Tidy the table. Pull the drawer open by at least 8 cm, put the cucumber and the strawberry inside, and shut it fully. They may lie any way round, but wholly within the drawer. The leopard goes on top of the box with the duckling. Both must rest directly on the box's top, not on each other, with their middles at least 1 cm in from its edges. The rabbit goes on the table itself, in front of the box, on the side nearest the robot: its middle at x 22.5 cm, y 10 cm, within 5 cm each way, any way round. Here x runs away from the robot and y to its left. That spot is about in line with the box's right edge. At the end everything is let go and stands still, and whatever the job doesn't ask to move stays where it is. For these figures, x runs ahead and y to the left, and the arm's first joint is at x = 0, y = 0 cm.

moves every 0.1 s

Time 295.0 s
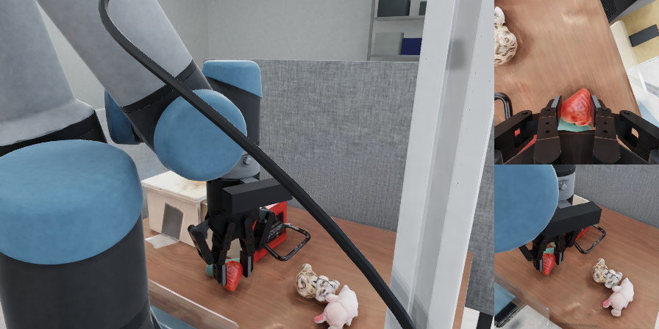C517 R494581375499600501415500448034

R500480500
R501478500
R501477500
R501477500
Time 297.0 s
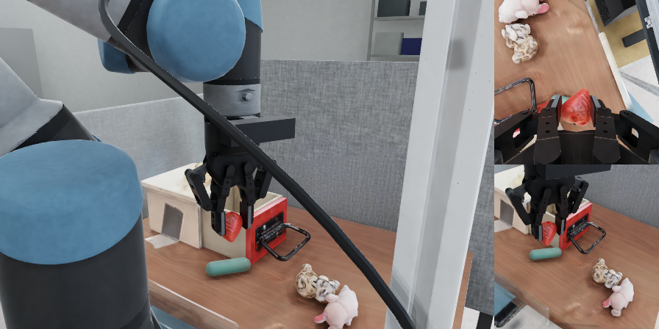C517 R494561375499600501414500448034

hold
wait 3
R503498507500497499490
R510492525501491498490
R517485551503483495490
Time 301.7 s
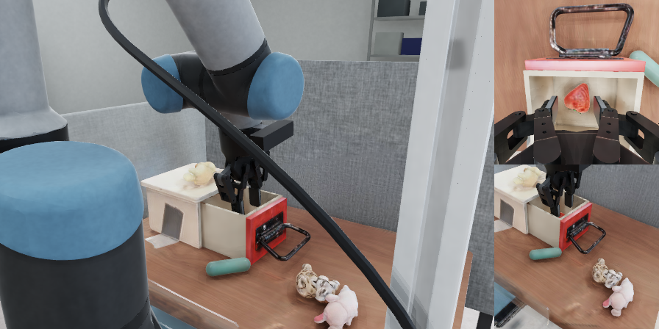C517 R499570412508599511441513420044

R501480500
R501479500
R501478500
R501478500501500500508
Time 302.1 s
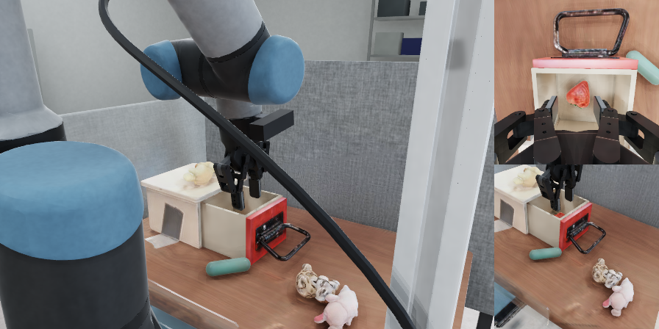C517 R499566412508599511441513420044

R501478500501500500508
R501483500500500500508
R501488500500500500508
R501492501
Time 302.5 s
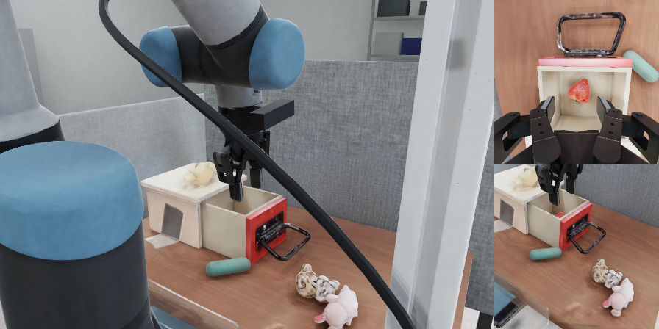C517 R499561412507599511441513420052

R501495501
R501497501
R501498500
hold
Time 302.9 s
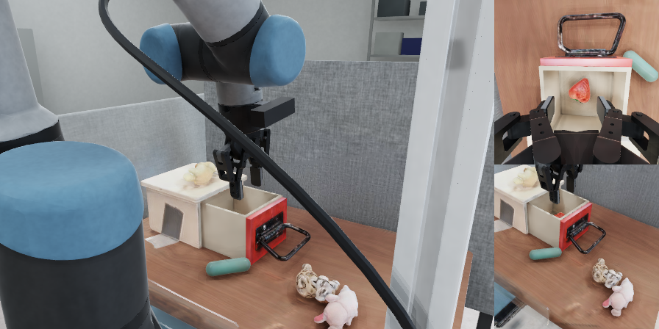C517 R499561412507599511441513420052

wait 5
R500500499500499500500
R500500497500497499500
R499499494499493499500
R499499489498489499500
R498499484497484499500
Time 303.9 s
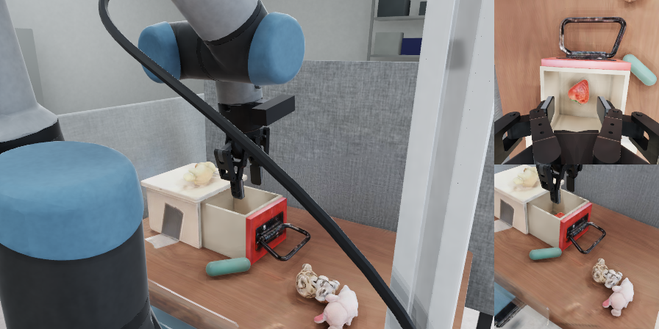C517 R499560411508599511445513417052

R497499480497479498500
R495500476496475498500
R494500473496471498500
R493500470495468498500
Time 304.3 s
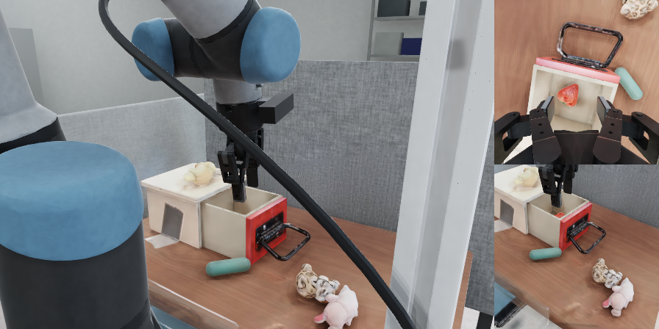C517 R499560406508599510463512408052

R492501468494465498500
R491502467494464498500
R490503466494463499500
R490503466494462499500
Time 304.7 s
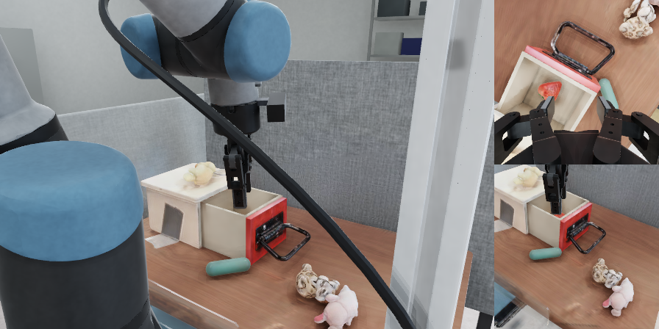C517 R497559398507599507492508401052

R489504467495462499500
R489505468495463500500
R488506470495464500500
R489506472495466500500
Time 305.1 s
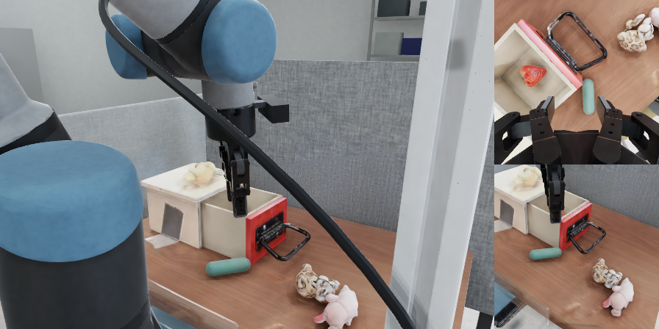C517 R495560391506600505523504403051

R489506475496469500500
R490506478496472500500
R491506481497476501500
R492505485498481501500
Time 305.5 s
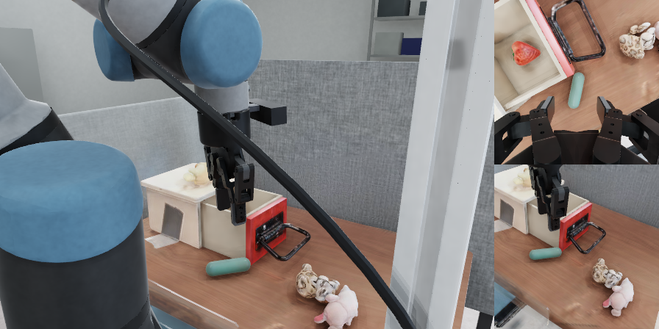C517 R492561386505600503545501411051

R494504489498486501500
R495503493499491501500
R496503496499495501500
R497502497
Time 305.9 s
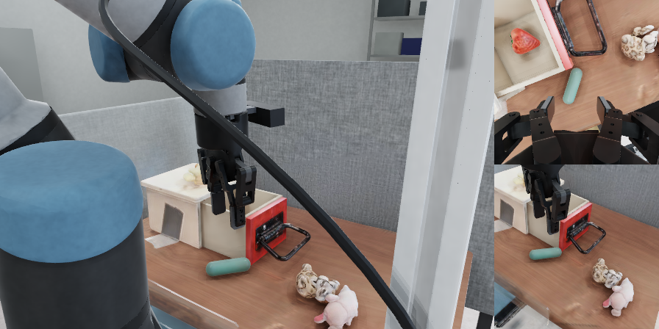C517 R492562384504600503553500415051

R498502498
R498502499
R499502499
hold
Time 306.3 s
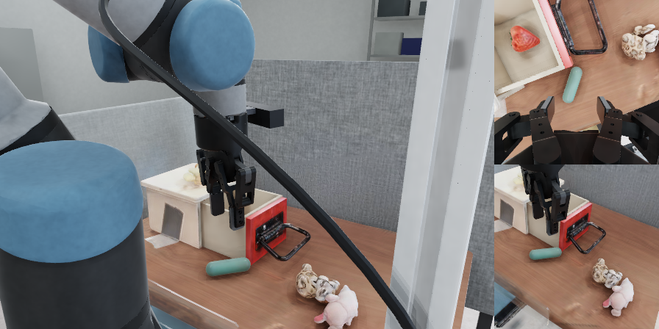C517 R491562384504600502554500416051

hold
R501508501
R502523502
R502538502
R501541502
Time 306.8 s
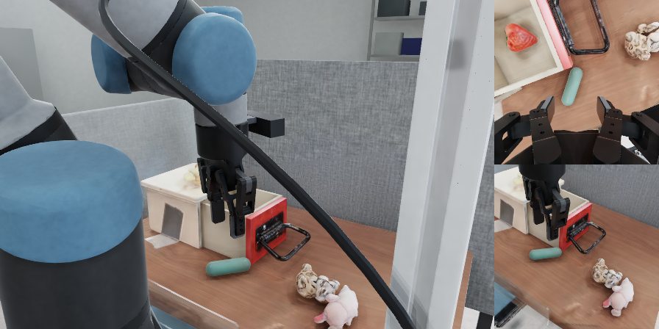C517 R491567384503600502554500416051

R501533501
R500521500
R500511500
R500505501
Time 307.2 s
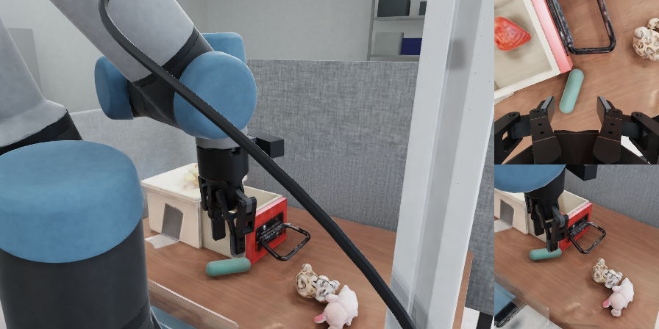C517 R491573384503600502554500416051

R500502501
hold
hold
hold
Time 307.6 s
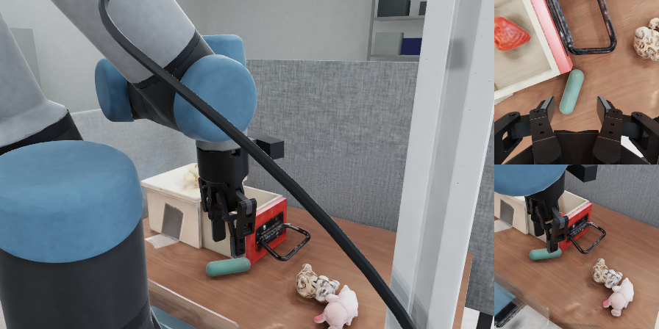C517 R492573384504600502554500416051

hold
R500504501
R501507501
R501510501
R501512501
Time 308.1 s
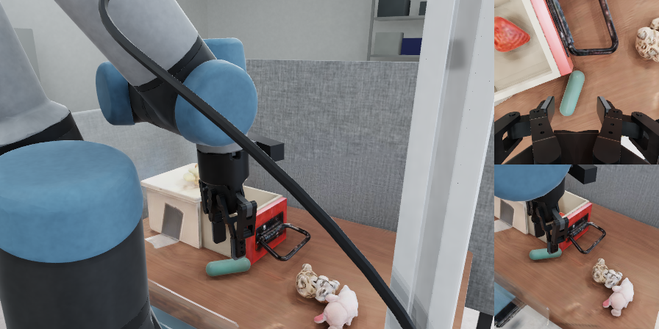C517 R492575384504600502554500416051

R500512500
R500512500
R500511500
R500510500
